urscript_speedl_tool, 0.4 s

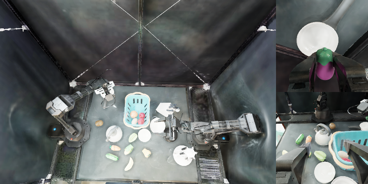R 110 972 210, -98 19 2, 2 0 100, 62. L -258 1139 537, -10 99 14, -87 -2 -49, 24. Camera 1241, 0 91 42, 100 0 0

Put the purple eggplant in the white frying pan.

speedl(in_tool([0.000, 0.000, 0.000, 0.00, 0.00, 0.00]), a=5) # right
rq_move(0) # right
speedl(in_tool([0.023, -0.025, 0.070, 0.00, -0.03, 0.02]), a=5) # left
rq_move(255) # left
